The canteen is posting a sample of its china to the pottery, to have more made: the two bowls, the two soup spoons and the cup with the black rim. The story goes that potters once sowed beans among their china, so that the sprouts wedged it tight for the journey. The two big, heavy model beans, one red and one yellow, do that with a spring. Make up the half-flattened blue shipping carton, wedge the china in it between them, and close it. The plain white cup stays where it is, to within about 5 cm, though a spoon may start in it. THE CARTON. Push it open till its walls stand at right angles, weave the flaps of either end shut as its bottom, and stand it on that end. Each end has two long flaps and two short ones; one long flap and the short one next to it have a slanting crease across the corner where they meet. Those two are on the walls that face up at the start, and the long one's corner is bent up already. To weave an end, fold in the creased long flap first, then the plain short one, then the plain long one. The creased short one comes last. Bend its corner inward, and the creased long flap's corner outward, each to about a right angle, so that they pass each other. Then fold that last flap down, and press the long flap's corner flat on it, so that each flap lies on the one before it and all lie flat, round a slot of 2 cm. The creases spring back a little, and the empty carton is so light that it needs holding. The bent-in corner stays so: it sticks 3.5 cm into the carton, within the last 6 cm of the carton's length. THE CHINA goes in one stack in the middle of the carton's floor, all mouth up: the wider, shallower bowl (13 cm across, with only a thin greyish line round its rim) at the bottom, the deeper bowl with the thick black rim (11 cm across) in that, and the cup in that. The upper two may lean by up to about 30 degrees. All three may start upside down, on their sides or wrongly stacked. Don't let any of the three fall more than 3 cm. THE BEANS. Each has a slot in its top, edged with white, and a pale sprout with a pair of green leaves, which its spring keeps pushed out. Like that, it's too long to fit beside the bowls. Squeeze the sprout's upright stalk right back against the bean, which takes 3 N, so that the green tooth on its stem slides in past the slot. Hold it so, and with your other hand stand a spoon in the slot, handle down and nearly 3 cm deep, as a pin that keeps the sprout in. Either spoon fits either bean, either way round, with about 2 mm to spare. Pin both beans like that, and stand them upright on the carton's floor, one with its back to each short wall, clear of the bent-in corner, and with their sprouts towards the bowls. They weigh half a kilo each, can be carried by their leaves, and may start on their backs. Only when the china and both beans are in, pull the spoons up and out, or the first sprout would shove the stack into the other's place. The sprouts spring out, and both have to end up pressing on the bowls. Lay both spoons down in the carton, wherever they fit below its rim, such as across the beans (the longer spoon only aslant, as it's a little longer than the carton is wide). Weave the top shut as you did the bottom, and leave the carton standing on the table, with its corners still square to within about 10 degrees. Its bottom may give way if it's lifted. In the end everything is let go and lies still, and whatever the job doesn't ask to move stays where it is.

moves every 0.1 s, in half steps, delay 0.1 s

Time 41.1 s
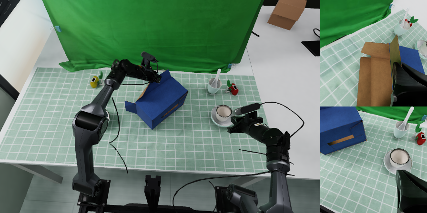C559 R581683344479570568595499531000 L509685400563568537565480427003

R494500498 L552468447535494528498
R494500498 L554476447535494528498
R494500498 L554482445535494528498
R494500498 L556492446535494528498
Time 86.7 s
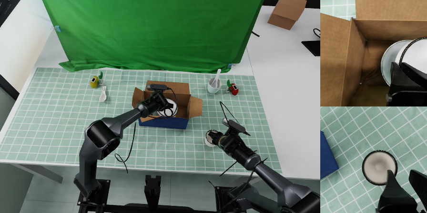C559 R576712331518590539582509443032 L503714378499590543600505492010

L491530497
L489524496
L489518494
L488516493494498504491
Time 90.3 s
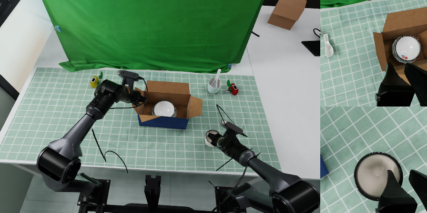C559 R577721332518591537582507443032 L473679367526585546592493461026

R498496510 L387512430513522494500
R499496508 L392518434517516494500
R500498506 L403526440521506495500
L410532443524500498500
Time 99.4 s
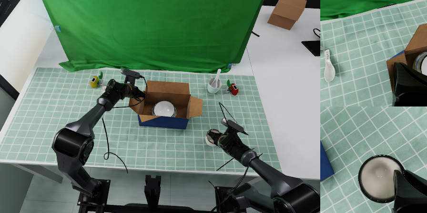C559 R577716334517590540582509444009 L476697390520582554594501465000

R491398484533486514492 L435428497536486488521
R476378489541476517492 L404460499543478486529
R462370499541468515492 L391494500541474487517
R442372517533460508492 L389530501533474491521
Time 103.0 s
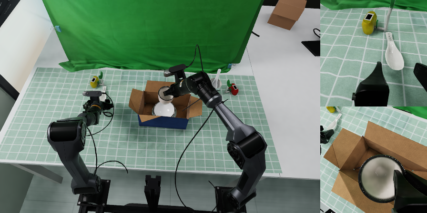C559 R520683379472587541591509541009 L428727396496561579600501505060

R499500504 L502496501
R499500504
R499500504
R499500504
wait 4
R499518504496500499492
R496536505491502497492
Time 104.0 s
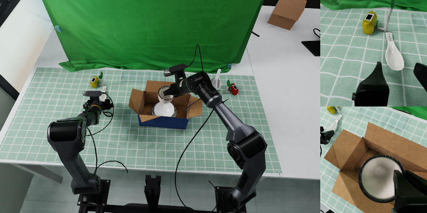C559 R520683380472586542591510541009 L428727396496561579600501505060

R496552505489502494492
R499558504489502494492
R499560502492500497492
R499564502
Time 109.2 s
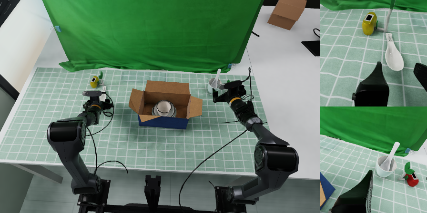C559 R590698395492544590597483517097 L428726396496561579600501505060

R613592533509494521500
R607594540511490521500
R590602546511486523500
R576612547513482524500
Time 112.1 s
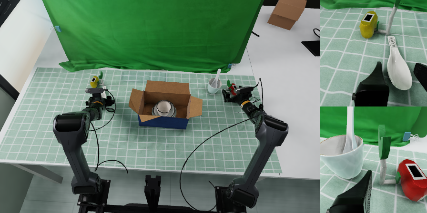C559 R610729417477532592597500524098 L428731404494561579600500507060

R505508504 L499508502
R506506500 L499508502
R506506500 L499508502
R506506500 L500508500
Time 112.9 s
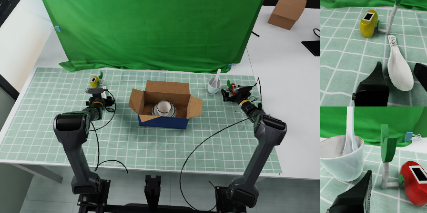C559 R610729418477533592597500524098 L428732404494561579600500507060

R504506500
hold
hold
hold
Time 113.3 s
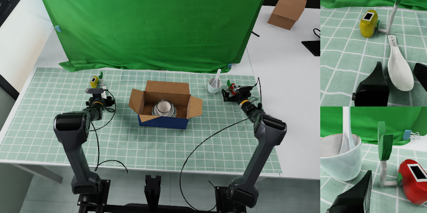C559 R610729418479534592597501523098 L428732404494561579600500507060

hold
R504500501500500500494 L500500500500500500494
R508500501500500500494 L500500500500500500494
R510500502500500500488 L500500500500500500488
R512500502500500500488 L500500500500500500488
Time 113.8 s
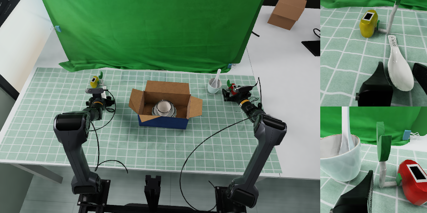C559 R611729418479533592598501522089 L428732404494561579600500507050

R515500501501500498488 L500500500500500500488
R517500500499500497488 L500500500500500500488
R517502500499500497488 L500500500500500500488
R522502499498500499488 L500500500500500500488
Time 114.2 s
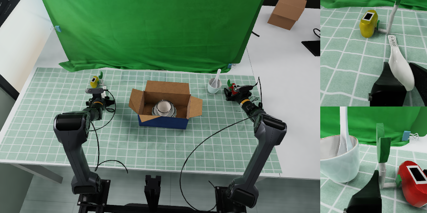C559 R612729419478533592597501523071 L428732404494561579600500507037

R520502499500500500488 L500500500500500500494
R515502499500500500488 L500500500500500500494
R511502498500502500488 L500500500500500500494
R508502496498500499488 L500500500500500500504
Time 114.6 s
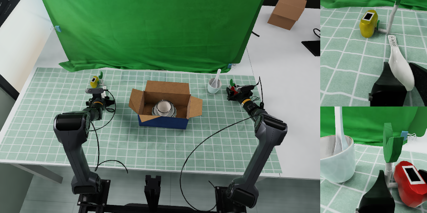C559 R614729419479533592597501522055 L428732404494561579600500507037

R506502496498500499488
R503502497498500499488
R499502497500498500488
R497502497500498500488
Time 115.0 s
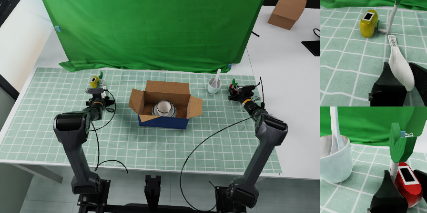C559 R615729419480533592598501521043 L428732404494561579600500507037

R497502497500498500494
R497502497500498500494
R497502497500498500494
R497502497500498500504
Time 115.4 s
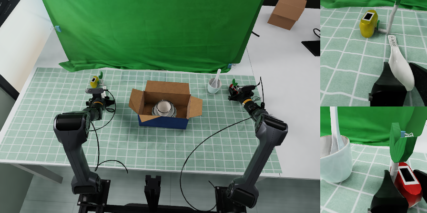C559 R615729419480533592598501522042 L428732404494561579600500507037

R497502497
R497502497
R497502497
R497502497
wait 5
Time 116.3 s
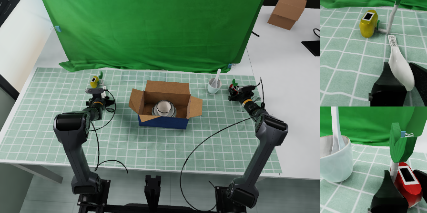C559 R615729419479533592598501522042 L428732404494561579600500507037

R498470499
R498440499
R500412500
R504386506
R504360512510502497500
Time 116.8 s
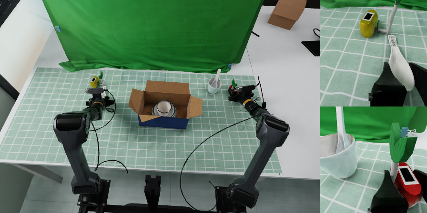C559 R614728416478541589597503522042 L428732404494561579600500507037

R505336517516500497500
R505362468512504502500
R506398419504510506500
R499432380499514508500
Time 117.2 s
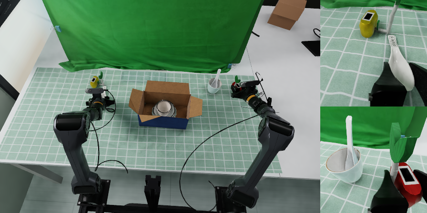C559 R613717409479544588598506520042 L428732404494561579600500507037

R492454367497514509500
R471454372500512506500
R455448381504508506500
R435444393509502503500
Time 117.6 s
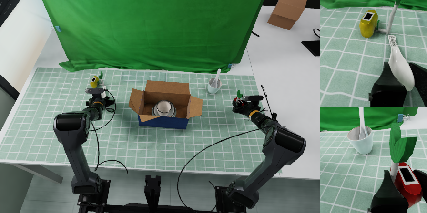C559 R608720382482554582598514512042 L428732404494561579600500507037

R423448401512498502500
R407450410515492501500 L500480500
R396450417516488502500 L500460500
R383450429519478501500 L508442454490518520500
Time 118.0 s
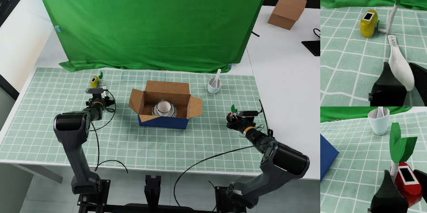C559 R593720361480557579598517513042 L428731404494561579600501507037

R376452437521472501500 L518428411484536539500
R369454445521466501500 L530434383480552554500
R363454449523460502500 L541448377478562560500
R358454456525452503500 L546458383482566561500
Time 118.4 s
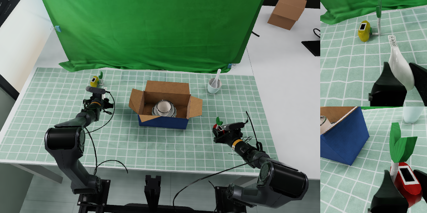C559 R571719346465557575593517531042 L432718390498566576595524482037

R355452459524448505500 L547460390483566562500
R349450465523442506500 L547464396486568561500
R345450468523440508500 L546466400489568560500
R341450473522438510500 L544468405491568559500
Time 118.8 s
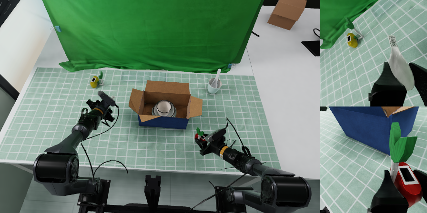C559 R547719335442555560578515561042 L441710374503570571567551447037

R337450478521438512500 L545472408494568557500
R334446488522440515500 L543474412496568556500
R329444490523442517500 L541476417498570557500
R326444493523448519500 L540478421498570557500
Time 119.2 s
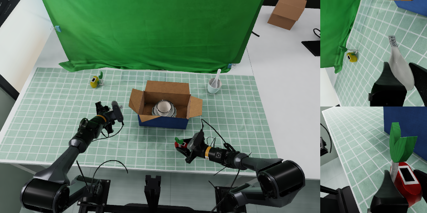C559 R523719328424553537551513585042 L450703361510572569523566428037

R322442496524452522500 L539480423499570555500
R322442502524458526500 L537478428501570556500
R321440506524464528500 L535474434505570555500
R322442519525470531500 L535472440506570553500
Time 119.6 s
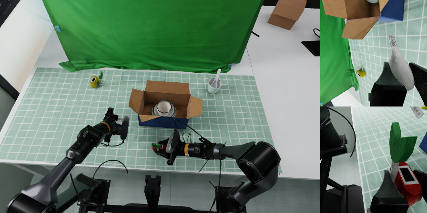C559 R497719325415549519526508596042 L458699349516575564472565430037

R325444529524476532500 L533472444506570553500
R377458527519486528500 L534474449506570553500
R428468520514494525500 L531476450506570553500
R464474517511498523500 L530478454506570553500
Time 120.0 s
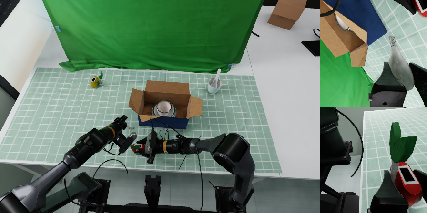C559 R478723326411544512515504599042 L466695341521579558430553453037

R473476516509500521500 L529480457505570555500
R473474516509500522500 L530484466506568558500
R472474517511500523500 L530488471505566562500
R473474516511500523500 L527496484501558566500
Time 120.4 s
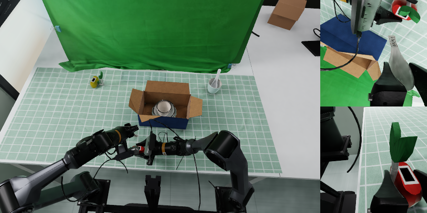C559 R477729326411543511514504599043 L474691334522582553405531490037

R475482516509500521500 L525502495500552568500
R479494518509502516500 L510518495500534551500
R483506517507502511500 L495534490500518530500
R486504516505502508500 L486542486501504515500
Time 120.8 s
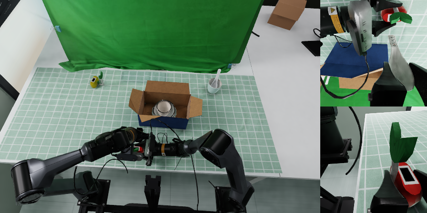C559 R475729327407536511513502599043 L479693333511587549401504514037

R490502515505504504500 L483548483500500511500
R493502514 L487534489500498506500
R493502512 L491518497
R495502513 L491508501
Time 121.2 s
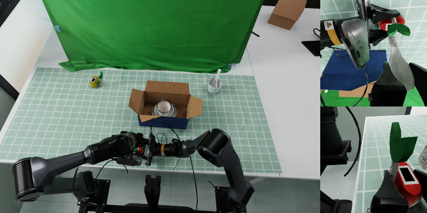C559 R475729327407534512513501599042 L478698330509587548401502515037

R495502513 L489508500
R495502513 L489508500
R495502513 L489506500
R495502513 L489506502
R496502511 L489506502
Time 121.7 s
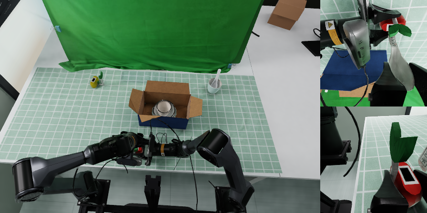C559 R474729327407534512514501599043 L478699330509587548401502515037

R497502508 L489506502
R498502506 L489506502
R499502504 L489506502
R500502504 L489506500
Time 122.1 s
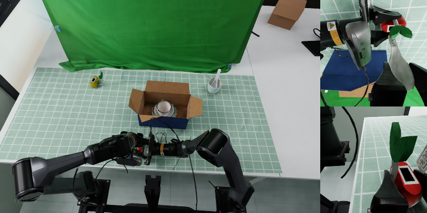C559 R474729328407533513514501599042 L478699330509587548401501515037

R500502504 L491504501
R500502504 L494502500
R500502504 L496502500
R500502504 L496500500
L496500500
L496500500
L496502500
L496500500
L496500499
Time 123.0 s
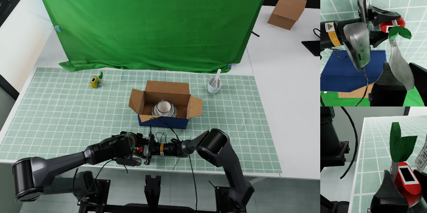C559 R474729328407533513514501599042 L477699331508587548401501515037

L496502499
L496502500
hold
R500502500 L494508498500492500500
R501500498 L493514495500486500500
L492518493498480499500
L493520491498478499500
L494514493498486499500
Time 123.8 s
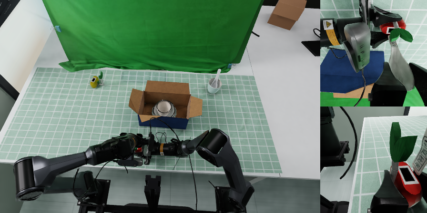C559 R474729328407533513514501599042 L477701330506587549400503506037

L493508495499492502500
L495504496
L494504498
L494504498
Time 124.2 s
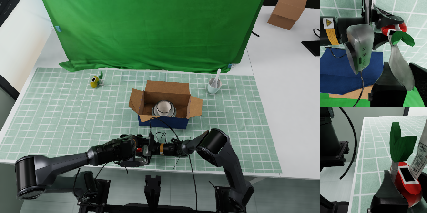C559 R474729328407533514515501599042 L477702330505587549400504503037

L494504498
L492504497
L492504497
L494504498
L494502498
L494502498
L494502498
L494502498
L489504500495488502500
L486506503493476502500
L490504503494480500500
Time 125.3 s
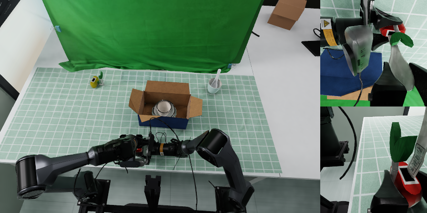C559 R474729328407534514515501599042 L476703330501588548400501499037

L497498501496486499500
L502496501499494497500
L502496501
L504496500
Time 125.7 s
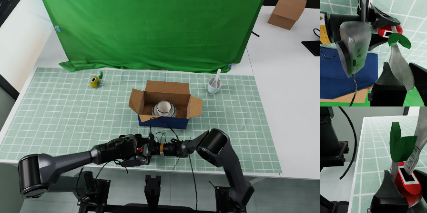C559 R474729328407534514515501599042 L475703330498588547400501494037

L504496500
L502496501
L502496501
L502496501
L504496500
L504496500
L502496501
L502496501
L504496500496498499500
L506498500
L506504500
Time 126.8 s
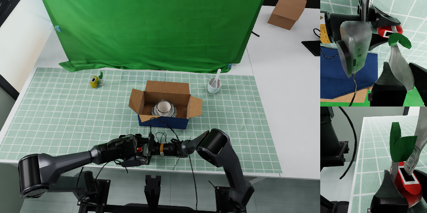C559 R474729328407534514515501599042 L475703330498588547400501493037

L504510500
L504518500
L503526499
L503532499
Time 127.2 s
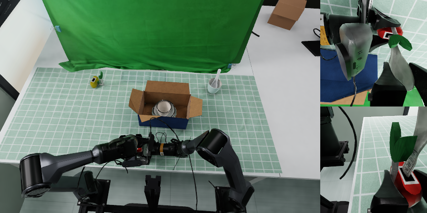C559 R474729328407534514515501599042 L475706330498589546400501493037

L502536501
L501524503
L501514503
L502506501
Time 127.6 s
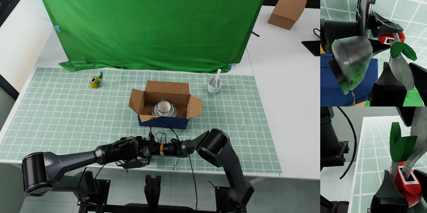C559 R474729328407534514515501599042 L475710330498589546400501493037

L500504500
hold
L499504502
L497504501
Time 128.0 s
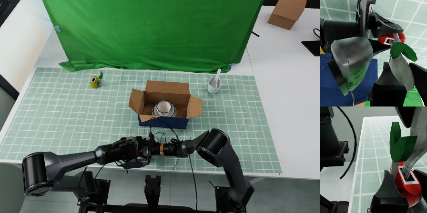C559 R474729328407534514515501599042 L475710330498589546400501493037

L496504500498500499514
L495506502498500499511
R500500500500500500514 L497484497505500491506
R499500502 L500464489513500483500
